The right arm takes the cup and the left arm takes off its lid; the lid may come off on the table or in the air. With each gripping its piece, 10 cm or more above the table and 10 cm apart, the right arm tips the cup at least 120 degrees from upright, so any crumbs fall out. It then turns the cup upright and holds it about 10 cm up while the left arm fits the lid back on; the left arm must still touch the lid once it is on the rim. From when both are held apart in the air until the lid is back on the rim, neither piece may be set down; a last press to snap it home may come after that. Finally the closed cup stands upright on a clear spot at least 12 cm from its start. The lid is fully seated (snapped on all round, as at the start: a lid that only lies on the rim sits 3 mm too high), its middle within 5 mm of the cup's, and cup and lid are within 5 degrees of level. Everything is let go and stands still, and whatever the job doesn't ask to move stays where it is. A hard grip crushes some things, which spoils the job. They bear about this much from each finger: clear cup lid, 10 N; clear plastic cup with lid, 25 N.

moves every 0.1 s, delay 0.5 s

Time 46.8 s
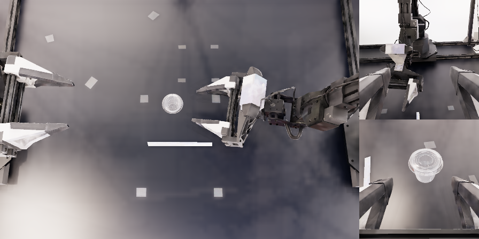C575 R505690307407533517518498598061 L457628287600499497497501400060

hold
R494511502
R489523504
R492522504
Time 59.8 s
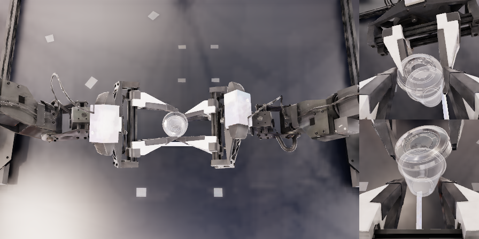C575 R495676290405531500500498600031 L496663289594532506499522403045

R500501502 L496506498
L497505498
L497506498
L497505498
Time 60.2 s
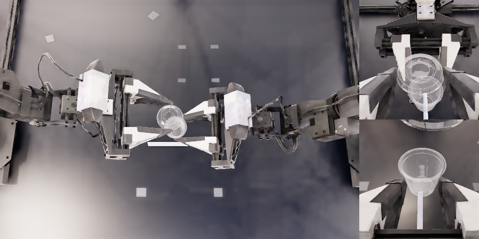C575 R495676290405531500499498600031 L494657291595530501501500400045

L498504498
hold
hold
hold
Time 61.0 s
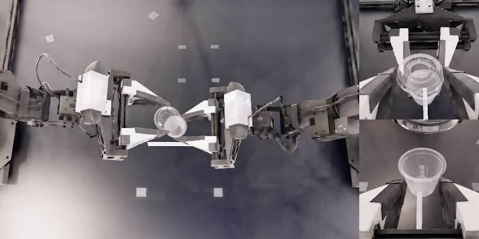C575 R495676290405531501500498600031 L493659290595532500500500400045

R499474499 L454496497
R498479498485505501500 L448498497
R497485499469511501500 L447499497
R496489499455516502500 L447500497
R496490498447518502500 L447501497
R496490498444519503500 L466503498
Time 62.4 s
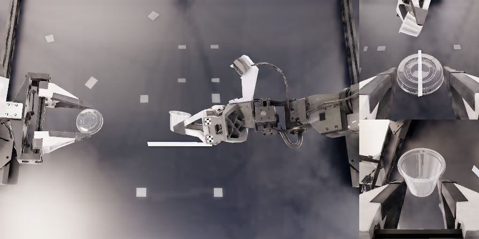C575 R496672290406535501533589531031 L458656288595531500500500400045

R496492499450517502500
R496491500462513502500
R496491500473510502500
R496491499486505502500
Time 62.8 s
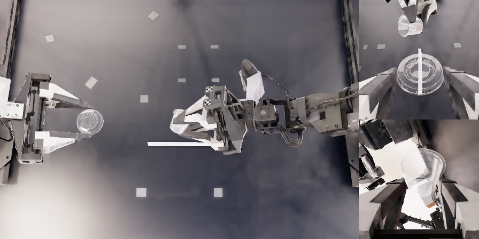C575 R496672290406535501530583453031 L458657288595532500500500400045

R497493498495501502500
R496491498517493502500
R497493499536487502500
R497493499550482502500
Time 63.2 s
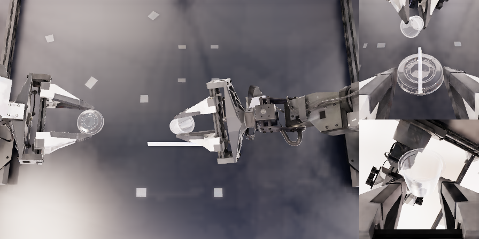C575 R496672290406535501516545412031 L458657288595532500500500400045

R496492498556480502500
R497492497558479502500 L511498501
R497492497559478502500 L523499501
R497493496559478502500 L538498503
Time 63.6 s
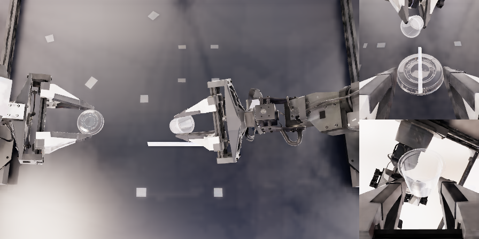C575 R496672290406535501516546413031 L458657288595532500500500400045

R497495496559478502500 L547497505
R497499495559478501500 L552496507
R497504494559478501500 L553496507
R498508494559478500500 L553495507
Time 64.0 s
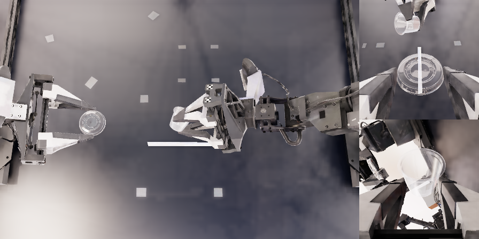C575 R496672291406534502532590471031 L460658288594533499499501400045

R499509494559478500500 L553494507
R500511495559480502500 L542497506
R500511494559480505500 L531502505
R500508494537487505500 L518504505
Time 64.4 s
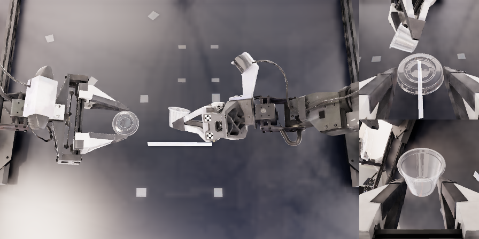C575 R495671292405532503529581550031 L476659288594534499499501400045

R500506495514494502500 L510505505
R501504495503498500500 L505504505
R500502496 L503504505500499497500
R501501495 L502503504
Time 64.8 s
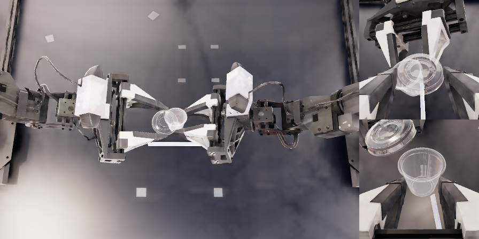C575 R495674292405530503509520598031 L493661289594534499498501400045

R500501495 L500502505
R500501495 L498499505
R500500495 L497497505
R500500495 L497498505
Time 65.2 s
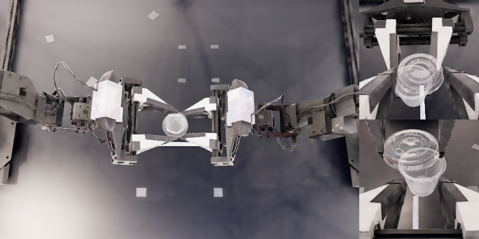C575 R495675292404527502502498600031 L496665289594534499498501400045

R501501497 L497498505
R500500497 L497498505
L497497504
L498496501
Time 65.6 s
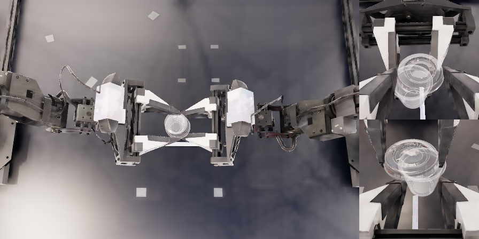C575 R495675291404527502502498600031 L497667289595532498498501400045

L499496500
L500496500
hold
hold
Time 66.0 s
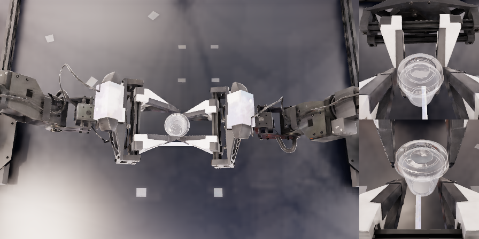C575 R495676290404527501501498600031 L497667290594533499499501400045

hold
hold
hold
L499501500
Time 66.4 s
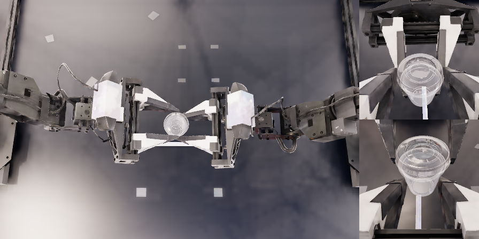C575 R495676290404527501501498600031 L497666290595532499499501400045

L499501499
L500503500
L500506500
L500507499
L500511500
L500512499
L499511499
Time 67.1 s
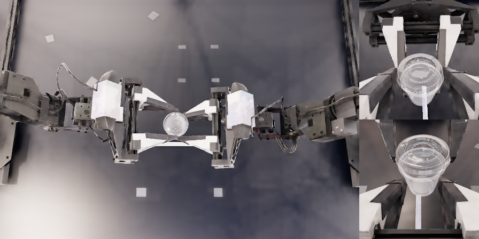C575 R495676290404527501501498600031 L496666290595532499499501400045

L500508500
L500506500
L500505500
L500505500
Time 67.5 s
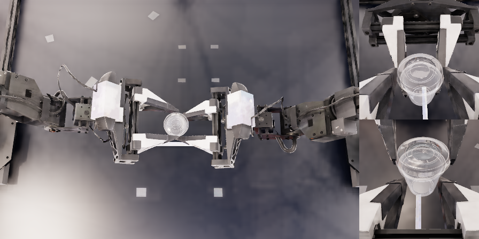C575 R495676290404527501501498600031 L497667290595531499499501400045

L499505499
L500504499
L500502499
hold
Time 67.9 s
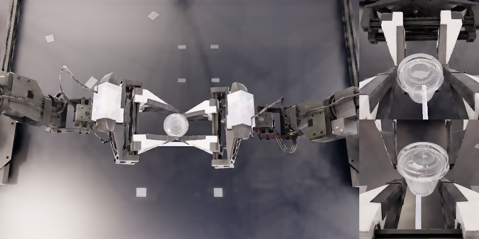C575 R495676290404527501501498600031 L497668290595531499499501400045

hold
hold
L500501500499500500514
L500501500499500500510
L500501500500500500505
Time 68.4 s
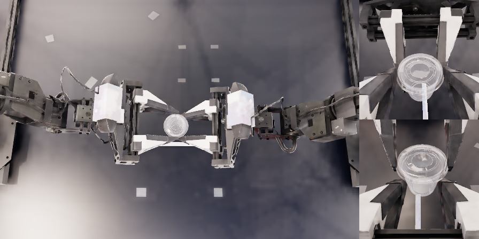C575 R495676290404527501501498600031 L497669290595532499499501400045

R500498501
hold
hold
L498488500500500508500
L496478500500500516500
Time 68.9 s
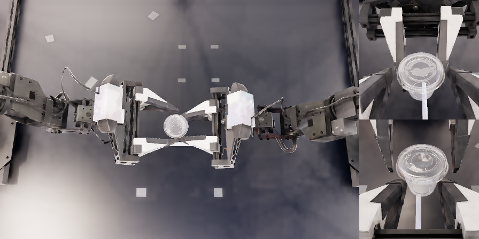C575 R495676290404527501500498600031 L496670290595532499499501400055

L500475500500500511500
L502482500500500504500
L504490500
L505490499
L505488500
L505489499
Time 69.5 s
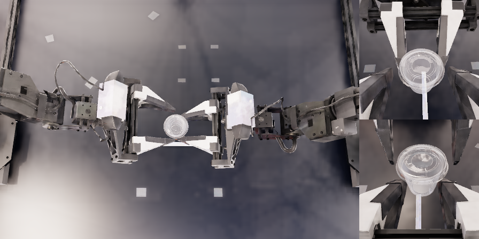C575 R495676290404527501500498600031 L495668290590544499499501400055

L504491500
L503494500
L501497500
hold
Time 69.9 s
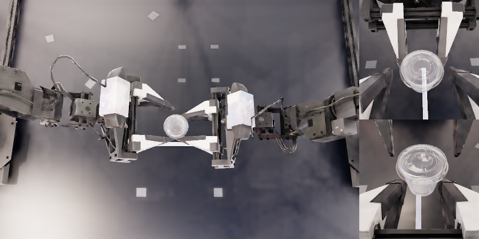C575 R495676290404527501500498600031 L494667290588547500499501400055

hold
hold
L501500499500500500492
L501499498500500500492
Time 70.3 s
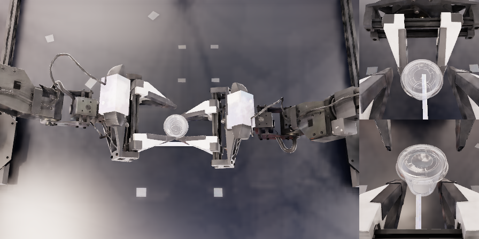C575 R495676290404527501500498600031 L495664290589545499499501400055

L501499498500500500484
L500501498500500500484
L501501498500501500484
L500502497501501500484
L501502498501501500484
L500504498500500500488
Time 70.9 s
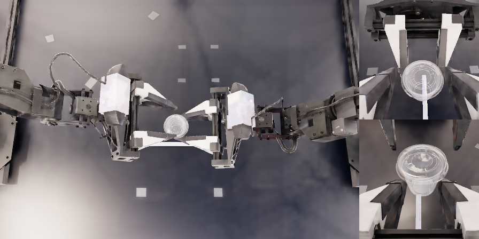C575 R495676290404527501500498600031 L496664290589545500500500400046

L500506498500501500494
L500508497
L499512498
L497514498
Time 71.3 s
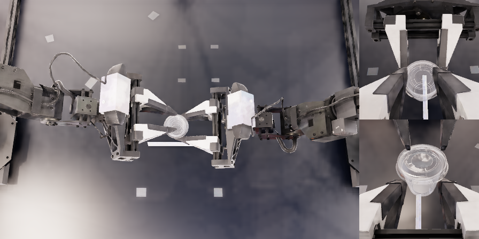C575 R495676290404527501500498600031 L496664290589545500500500400022

L495518499
L492522498
L492523498
L493519498500500503500
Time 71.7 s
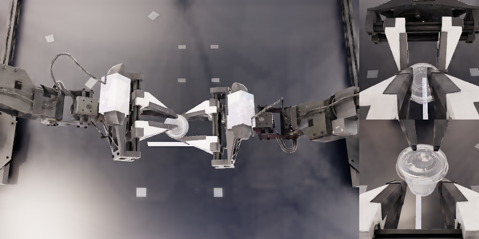C575 R495676290404527501500498600031 L496664290590544500500500400014

L491522499500500504500
L491523499501500505500
R498498500 L490525498501500505500
R499499500 L489526498500500505500
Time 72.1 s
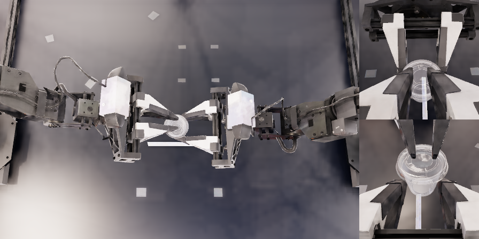C575 R495676290404527501500498600031 L496666290591542499499500400014

R498498500 L489528499500501506500
R498498500 L489526498500501506500
R499499500 L489525499500501507500
R498498500 L489526499500500507500
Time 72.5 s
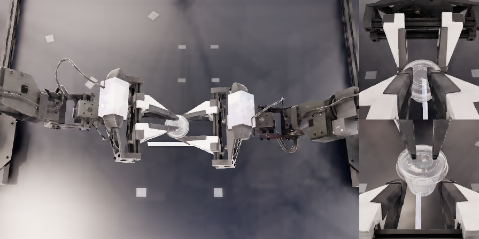C575 R495676290404528501501498600031 L497666290592540500500500400014

R498498500 L489525499500500507500
R498498500 L489525498500500507500
R498497500 L489525499500500508500
R498498500 L489525498500500508500
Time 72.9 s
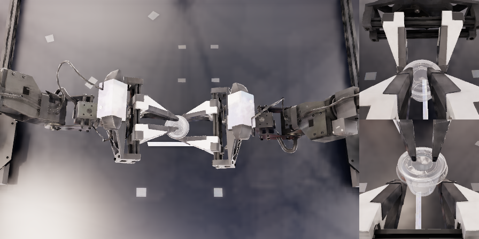C575 R495676290404528501500498600031 L496667290592538500500501400014

R498497500 L489524498500500507500
R498498500 L489524499500500507500
R498498500 L489524499500501507500
R499498500 L489524498500501507500
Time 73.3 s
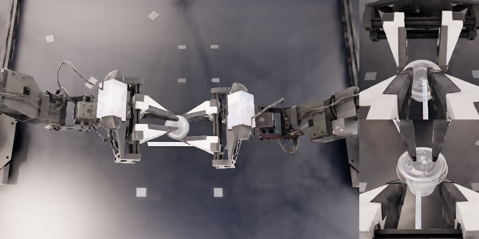C575 R495677290404528501501498600031 L496667290593538500500501400014

R499498500 L493510498500501507500
R499497500 L497495498500500507500
L499489498500500507500
R503507493500499499500 L495487498500500504540
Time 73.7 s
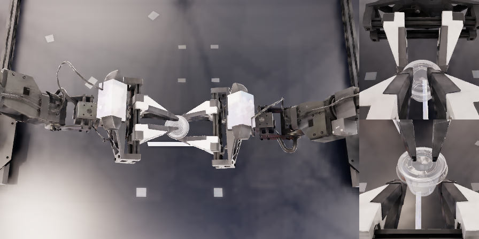C575 R495677290404528501500498600031 L496667290593538500500501400014

R507514487 L490487498500501500540
R510527478500497496500 L482486498500501497534
R514540471500495493500 L474490498501501497515
R515538478500496493500 L478497499501500499505
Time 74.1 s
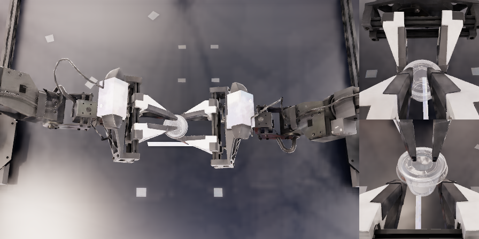C575 R494675290403526501501498600031 L496666290591542500500501400014

R515542481500496493500 L476500498500501499500
R515548482501496492500 L472501499500501498500
R515544485501497492500 L476503499
R513541489501497493500 L477505500500500499500
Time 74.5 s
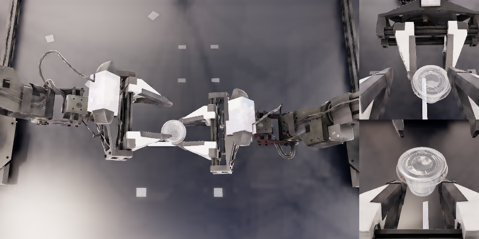C575 R493675287403522500500498600031 L494660290591542500500500400055

R512539494501497493500 L477506500500500499500
R511538495501497493500 L478506500
R509533496500498494500 L482507501500499500500
R509526497500499495500 L484508501
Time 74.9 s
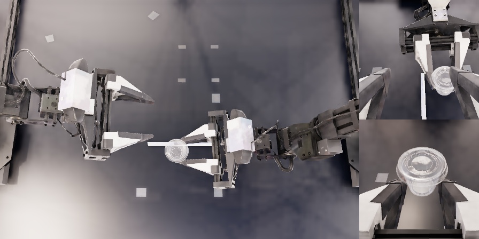C575 R495686279403525495495498600031 L485657290593537499499501400059

R509520498500499495500 L485508500500500500500
R508518498500499495500 L486508499
R508517498500499495500 L487509500
R508516499500499496500 L488509500
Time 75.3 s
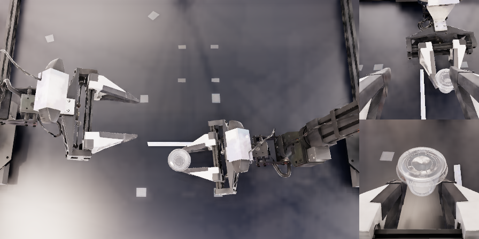C575 R496695277404528493492498600031 L478655289594534499499501400059

R509517499500499495500 L488510501500500501500
R509516499500500495500 L488511501
R509514500500500495500 L491510501
R509514500500500495500 L494511501
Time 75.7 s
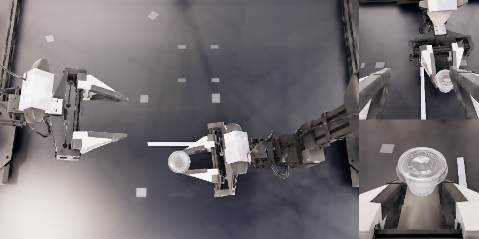C575 R496698277404528492491498600031 L474655289595532499499501400059

R509513500500500495500 L496511501
R509513500500500495500 L497511501
R509513500500500495500 L497511501
R508511500500500496500 L497510501
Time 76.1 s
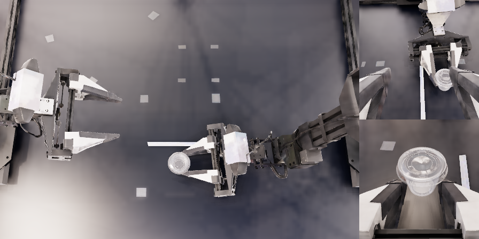C575 R496699276404528492491498600031 L471654289595530499499501400059

R507509499500500497500 L498508501
R505505500 L499506501
R503502499 L499504500
R502501499 L499502500
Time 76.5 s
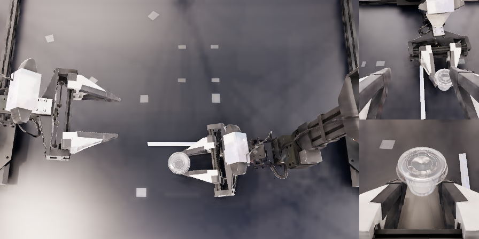C575 R496700276404528492491498600031 L470654289595530499499501400059

L500501499
hold
R500500500500500500520
R500500500500499500520
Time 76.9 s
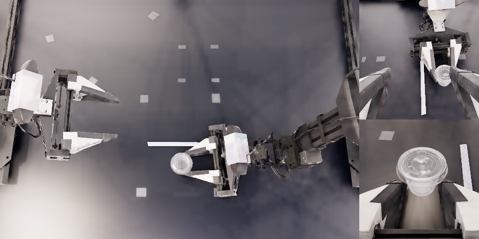C575 R498702276405531492491498600031 L470656290595532499499501400059

R500500500500500500512
hold
hold
hold
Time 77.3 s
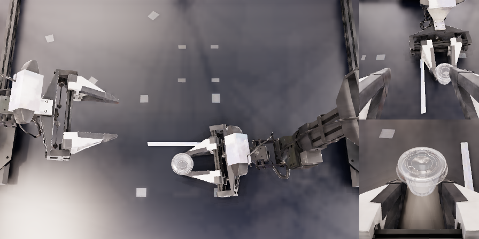C575 R498702276405531492491498600034 L470657290595532499499500400059

hold
R507497501500500500511
R514494502500500500511
R523485502501499500506
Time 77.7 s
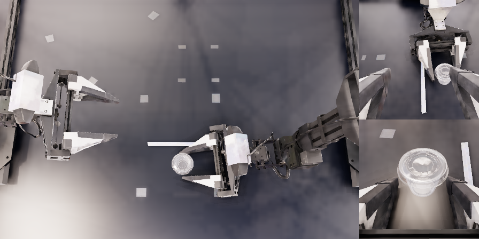C575 R498702276405531492491498600050 L470657290595532499499500400059

R529477503
R530469503
R528465503
R517476502
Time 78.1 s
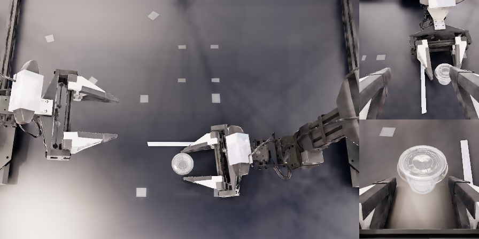C575 R500702276405532492491498600057 L470657290595532500499501400059

R507487501
R502496501
R501498500
R499497500
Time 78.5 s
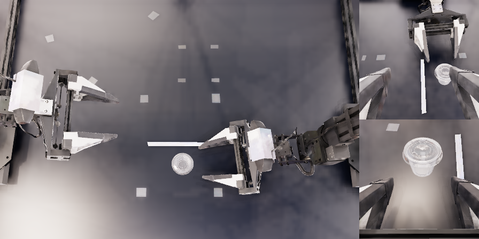C575 R510696277406532491490498600060 L470657290595532499499500400059

R499497500
R499497500
hold
hold
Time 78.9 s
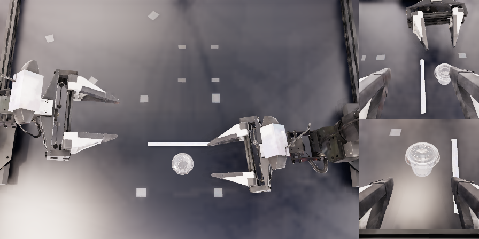C575 R513692278406532491490498600060 L470657290595532499499500400059

hold
hold
hold
hold
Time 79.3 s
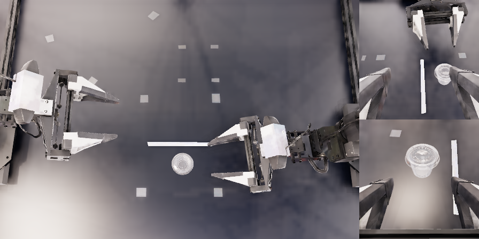C575 R513691278406532491490498599060 L470657290595532499499500400059

hold
hold
hold
hold
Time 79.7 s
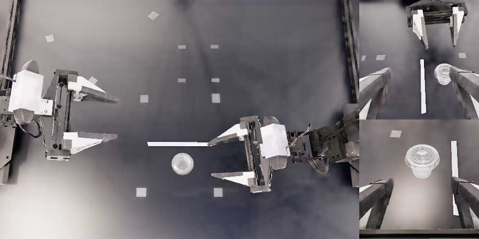C575 R513691278406532491490498599060 L470657290595532499499500400059

hold
hold
hold
hold
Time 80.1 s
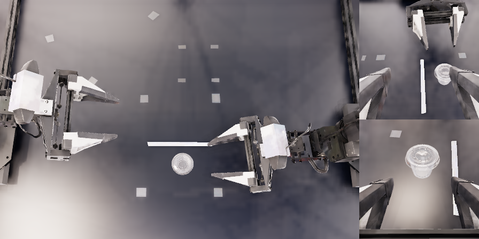C575 R513691278406532491490498599060 L470657290595532499499500400059

done
